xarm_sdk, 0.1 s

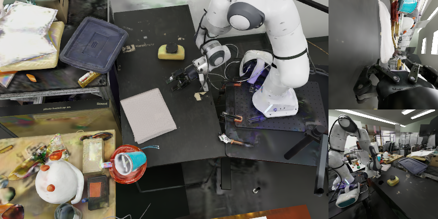R 495 -29 74, 81 48 -34, 30 15 94, 88. Camera 443 720 1252, 5 -46 -89, -100 -10 0
arm.set_servo_cartesian([495.4, -29.2, 74.3, 109.6, -1.2, 120.1])
arm.set_gripper_position(850)

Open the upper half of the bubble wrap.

arm.set_servo_cartesian([501.6, -34.8, 74.0, 109.4, -0.2, 119.3])
